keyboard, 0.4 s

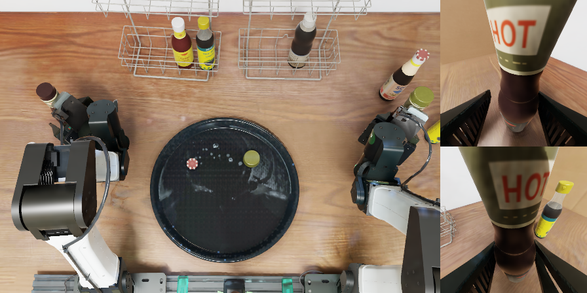R 402 770 330, 60 35 72, 78 -5 -62, 54. L -376 800 366, -81 27 52, 54 1 84, 71. Camera 896, 0 94 34, 100 0 0

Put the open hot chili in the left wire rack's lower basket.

R> a54 r20 w11 i3 q15 l2 x41 L> x1
